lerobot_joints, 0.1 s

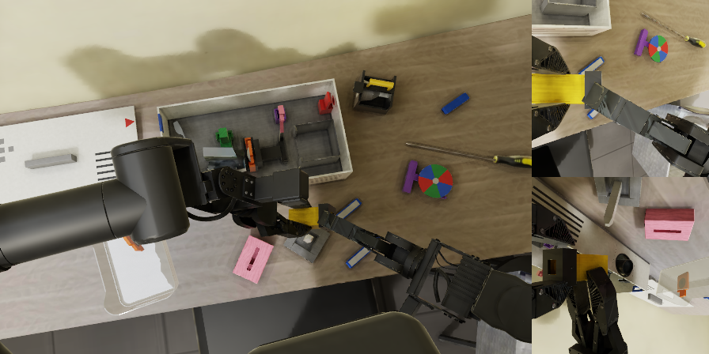R joints 109 -96 -36 -147 62 32 -5, 244 -86 166, 56 69 -45, 19 42 89, 41. L joints 101 136 82 -127 58 43 -24, 257 -43 157, -22 -61 -76, -97 18 13, 33. Camera 202 34 990, 16 -3 -99, -16 -99 0
{"right_j1.pos": 108.5, "right_j2.pos": -95.7, "right_j3.pos": -36.1, "right_j4.pos": -146.9, "right_j5.pos": 61.9, "right_j6.pos": 32.3, "right_j7.pos": -4.8, "right_grip.pos": 38, "left_j1.pos": 101.4, "left_j2.pos": 135.6, "left_j3.pos": 82.5, "left_j4.pos": -127.3, "left_j5.pos": 58.0, "left_j6.pos": 43.3, "left_j7.pos": -24.0, "left_grip.pos": 30}

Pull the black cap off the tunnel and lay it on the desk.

{"right_j1.pos": 106.7, "right_j2.pos": -88.9, "right_j3.pos": -37.0, "right_j4.pos": -147.1, "right_j5.pos": 62.1, "right_j6.pos": 25.5, "right_j7.pos": -5.4, "right_grip.pos": 0, "left_j1.pos": 101.3, "left_j2.pos": 135.7, "left_j3.pos": 82.5, "left_j4.pos": -127.1, "left_j5.pos": 58.0, "left_j6.pos": 43.6, "left_j7.pos": -23.9, "left_grip.pos": 0}
